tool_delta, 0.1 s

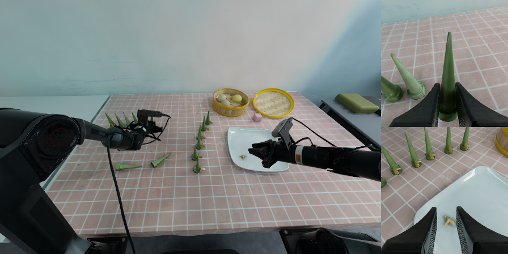R 243 414 280, -56 60 57, 71 1 70, 23. L -193 450 456, 5 47 88, 99 10 -10, 18. Camera 515, 0 72 69, 100 0 0

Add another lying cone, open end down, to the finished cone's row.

R500500500500500500501 L509488514508518489482
